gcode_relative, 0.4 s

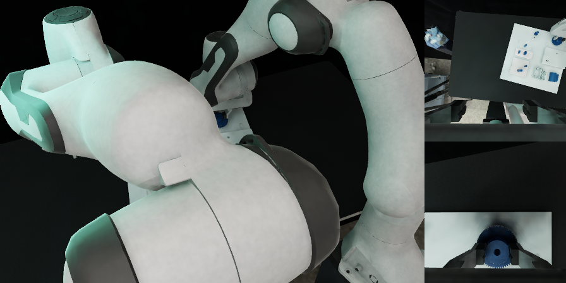R 578 -147 33, 0 0 -100, -26 -96 0, 31. L 332 249 330, 2 1 -100, 0 -100 -1, 78. Camera -301 328 961, 61 -32 -72, -46 -89 0

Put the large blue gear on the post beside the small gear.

T1 G91 G1 X8.3 Y53.6 Z25.5 A0.0 B0.0 C0.0 S0.0
